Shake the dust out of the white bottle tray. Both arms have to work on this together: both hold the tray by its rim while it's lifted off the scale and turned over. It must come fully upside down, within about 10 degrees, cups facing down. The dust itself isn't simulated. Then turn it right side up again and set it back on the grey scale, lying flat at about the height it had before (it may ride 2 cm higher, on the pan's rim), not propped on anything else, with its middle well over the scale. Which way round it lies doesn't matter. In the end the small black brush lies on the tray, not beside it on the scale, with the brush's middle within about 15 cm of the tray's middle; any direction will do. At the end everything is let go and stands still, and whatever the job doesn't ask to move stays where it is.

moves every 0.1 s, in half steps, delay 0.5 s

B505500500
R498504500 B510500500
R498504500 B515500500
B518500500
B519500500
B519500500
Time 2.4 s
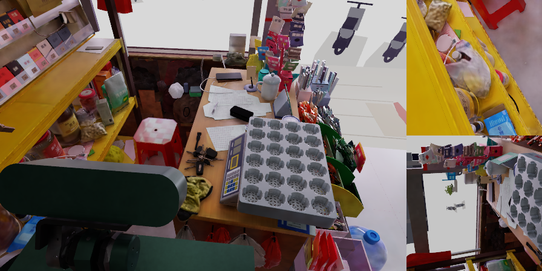C543 R605573301512528595499596472072e646603202 L373593368504576565576540448072e313588338 E500541

B519500500
B518500500
B518500500
B514500500
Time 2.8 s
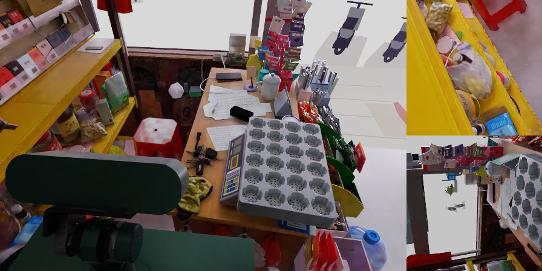C543 R605573304512528595499596472072e646603206 L373593372504576565576540448072e314588341 E500541

B509500500
hold
hold
hold
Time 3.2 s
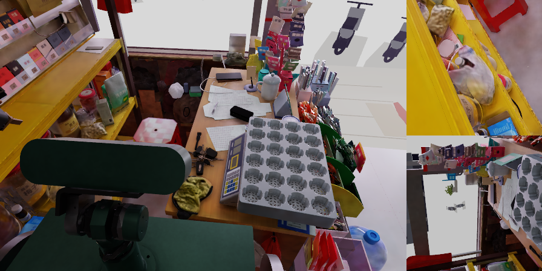C543 R606573309512528595499596472072e647603210 L374593377504576565576540448072e314588345 E500541

hold
R500502502498498504500e502498504
R503506514492496519500e514498519
R507516527485492536500e528498537
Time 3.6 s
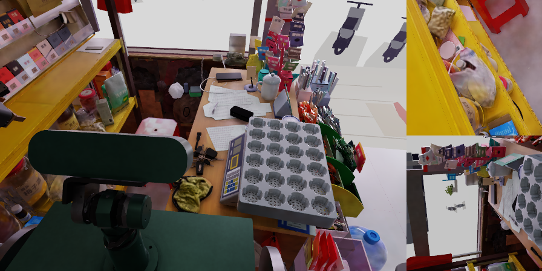C543 R606573311512528595499596472072e647603214 L374593379504576565576540448072e314588348 E500541

R510528541477488552500e538510559
R513540553466486568500e543518574
R514558561458486579500e545530586
R515576567448490588500e541548592
R513592569439492593500e534566595
R507612568431494597500e519584589
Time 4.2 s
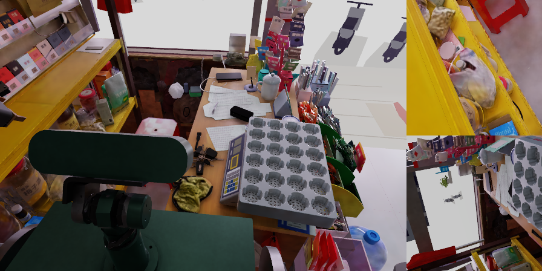C543 R607575315501536593482592464072e651604219 L374593379504576565575540448072e314588348 E500541

R500628560425496598500e506602582
R491642549419498595500e488614565
R483648536417500591500e475616547
R476650522418500585500e461616528
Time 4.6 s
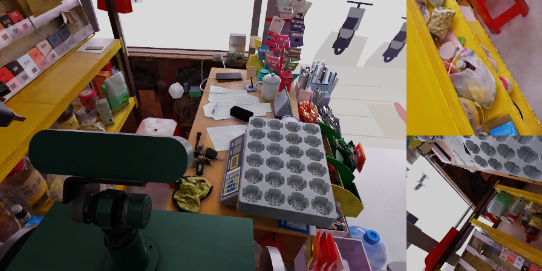C543 R610592330459557571436538433072e660615239 L374593379504576565575540448072e314588348 E500541

R469646507421500578500e451610513
R463634496426500570500e445598497
R465618487435500559500e445582489
R466594483448500547500e450566485
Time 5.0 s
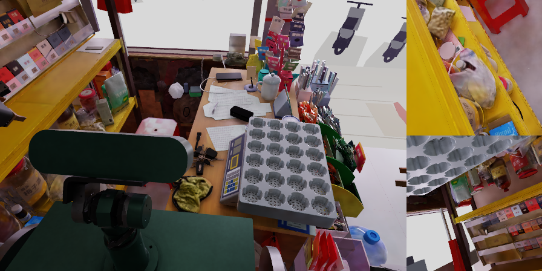C543 R610618340423549542437459434072e660633252 L374593379504576565575540448072e314588348 E500541

R472568485463498536500e462546486
R485540489480498520500e477526492
R494514497493500507500e490510497
hold
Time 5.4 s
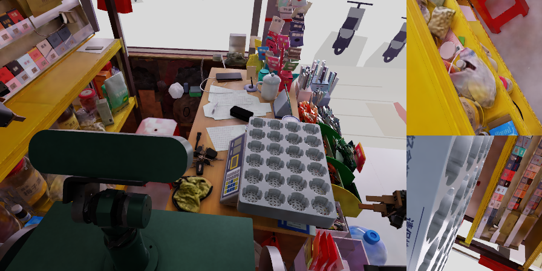C543 R602651341403514522482403482072e649656254 L374593379504576565576540448072e314588348 E500541

hold
hold
hold
L506502503e502502504
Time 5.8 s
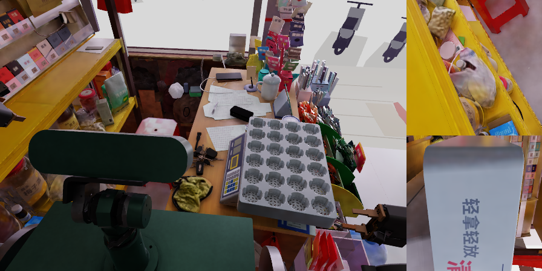C543 R598660338402501520499400499072e643664253 L374593379504576565576540448072e314588348 E500541

L525508510496506498500e514508517
L548518517493514495500e527518532
L573528525489518491500e540530544
L595540527485522487500e556542557
L615552527482526484500e570560564
L635564521476528480500e585580566
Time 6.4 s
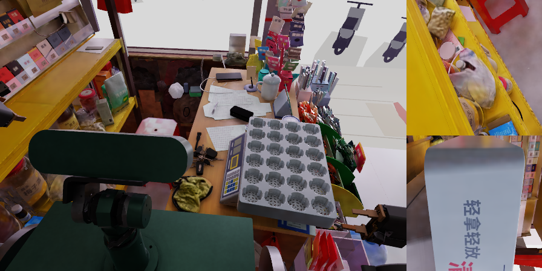C543 R598661338402501520499400500072e643664252 L376594379506576564575539447072e317590350 E500541

L650574514471530475500e598598561
L661582503467530469500e607622548
L666588490463526465500e617640529
L669590478458524460500e625654506
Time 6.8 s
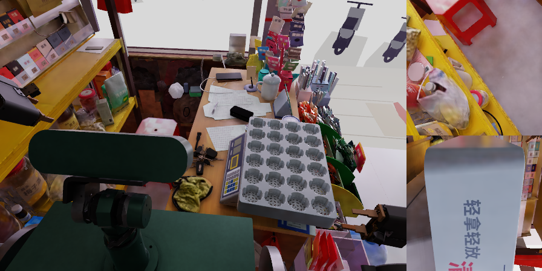C543 R598661338402501520499400500072e643664253 L393600385521580556570528434072e326597359 E500541

L669590464454522456500e628664478
L664588454447516455500e634664449
L656580447445510455500e633656421
L645574444444504457500e630642395
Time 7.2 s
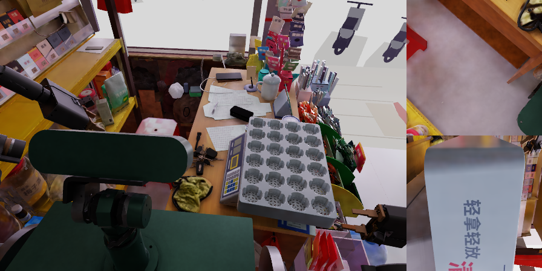C543 R598661338402501520499400500072e643664253 L431618387552581527555493417072e350623369 E500541

L637570441442500459500e626624373
L625564440442496463500e619602358
L611562441443492467500e608578351
L601554442445490469500e598552352
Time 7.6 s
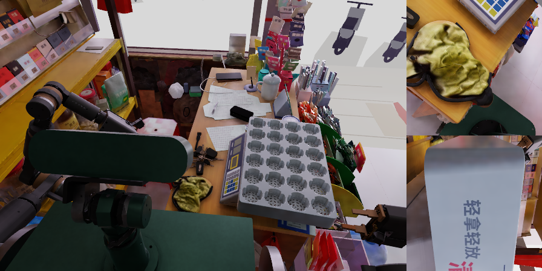C543 R598661338402501520499400500072e643664252 L466635379579561493534447423072e378656360 E500541

L589548445449490475500e589530359
L576540450454492480500e576510376
L562534456460492484500e562498394
L549524463469492489500e550492415
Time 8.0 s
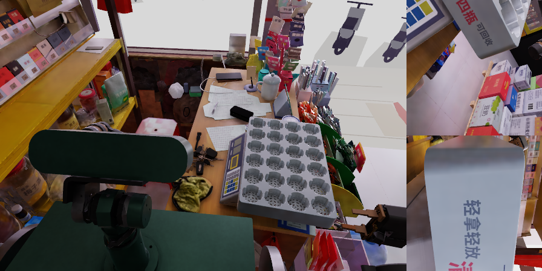C543 R598661338402501520499400500072e643664252 L494648367593529477516412454072e403678333 E500541

L535518470477496492500e534490440
L521508484487498495500e519494466
L508502495e507498489
hold
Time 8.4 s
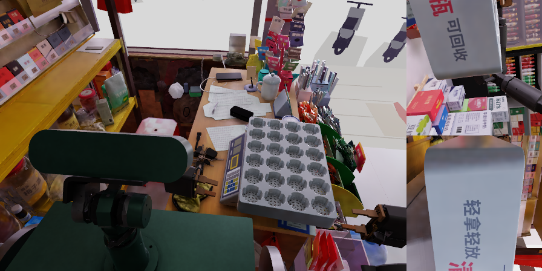C543 R598661338402501520499400500072e643664252 L509656359597508477505401485072e418684309 E500541

hold
hold
hold
R491500507 L511500505
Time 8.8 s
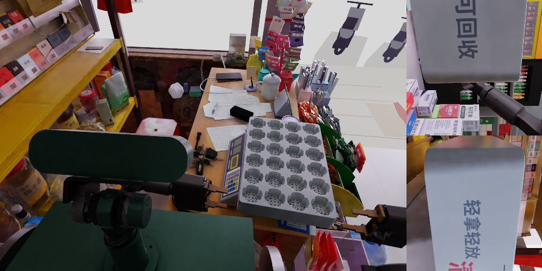C543 R598661338402501520499400500072e643664253 L515660354598500480500400499072e425682297 E500541

R481502514 L519500508
R485502510 L515500507
R487500507 L515500505
R485498510 L517500504
R485500508 L516500502
R484500506 L514500501
R486500503 L514498499
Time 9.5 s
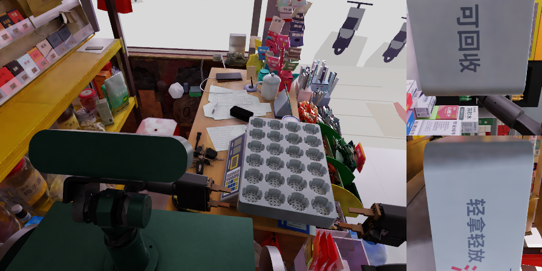C543 R596661340402501520499400500072e642665253 L518660355598500480500400499072e426681298 E500541

R486500503 L512498499
R488500503 L510500499
R490500501 L510500499
R490500501 L510500499
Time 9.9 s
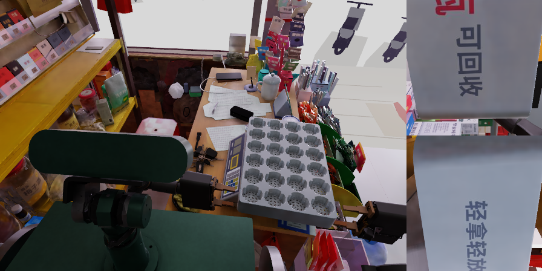C543 R593661341402501520499400501072e642666254 L521660356598500480500400500072e427681299 E500541

R490500501 L508500497
R492500501 L506500497
R492500501 L508500497
R492500503 L506500499
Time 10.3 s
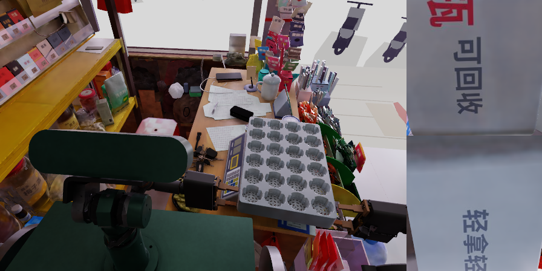C543 R591661342402501520499400500072e641667255 L523660356598500480500400500072e428680299 E500541

R494500501 L504500500
R496498500 L504500500
R496498500 L506498499
R496500500 L504500500
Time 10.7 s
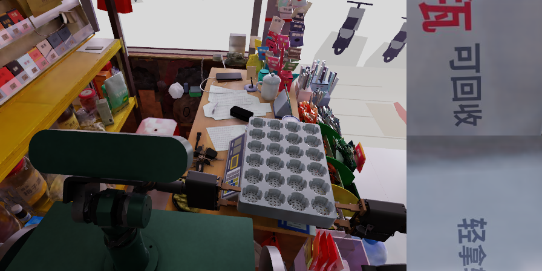C543 R589661343402501520499400500072e641667255 L525660355598500480500400500072e429679299 E500541

R496500500 L504500500
R494500501 L504500498
R494500501 L504500498
R496500500 L504500500
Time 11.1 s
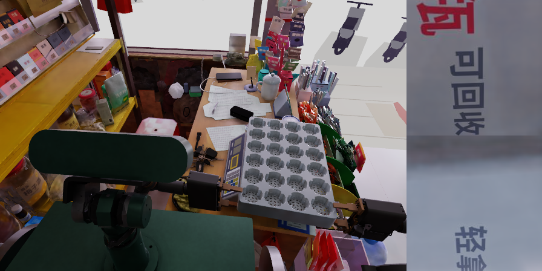C543 R587661343402501520499400500072e640667255 L526660355598500480500400500072e429679299 E500541

R496500500 L504500500
R496500500 L504500500
R496500500 L504500500e492504505
R494500501 L504500500e492504505
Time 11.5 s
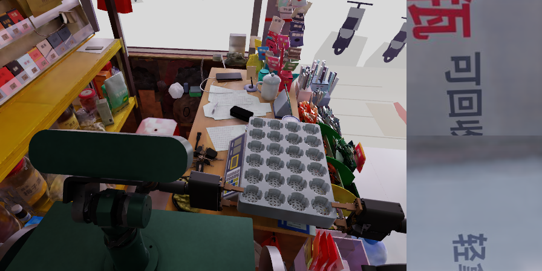C543 R586661343402501520499400500072e640668255 L527660355598500480500400500072e430679299 E500541

R496500500 L504502500
R498500500500500500460 L502500500500500500460
R500500500500500500460 L500500498500500500460
R500500500500500500460 L500500500500500500460
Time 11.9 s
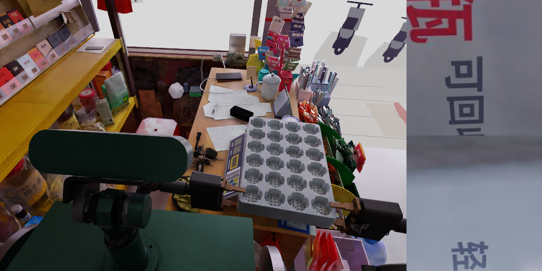C543 R585661343402501520499400500072e640668255 L528660355598500480499400499072e430679299 E500541

R500502500500500500460 L500500500498500500460
R500500500500500500460 L500500500500500500460
R500500500500500500460 L500500500500500500460
hold
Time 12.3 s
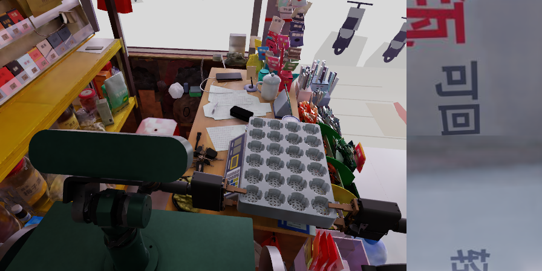C543 R585660344402500520500400499052e640668255 L529660355598500480499400499052e429679299 E500541

hold
hold
hold
R500488500502500500490 L500486500502500500490
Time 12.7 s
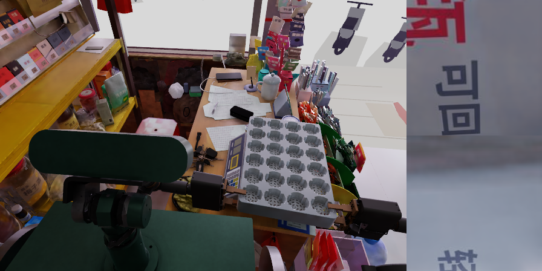C543 R585660344402500520500400500052e640668255 L529660355598500480500400499052e430679300 E500541

R500474500506500497490 L500472500506500499490
R499454510518500496490 L499454510518500496490
R498440520528500495490 L498438518529500493490
R495442547533498493490 L494440545535498493490
R491448569537498492490 L493448567537498492490
R490448577540498494490 L491448573539498492490
R490448577539498492490 L489448573540498494490
R492448577537498492490 L490448575540498494490
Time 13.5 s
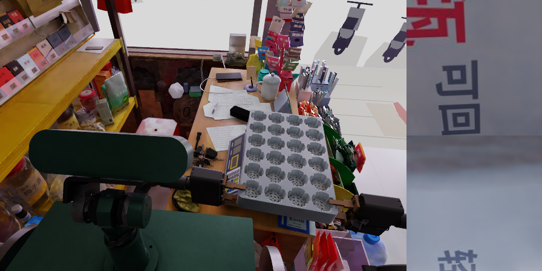C543 R584654345402500520499400493052e640668258 L528653356598500480499400492052e430678303 E500541

R492448577538498494490 L490448575540496494490
R490448577538498494490 L489448573538496494490
R490448577538496494490 L489448573537498492490
R490448577538496494490 L490448575538498494490
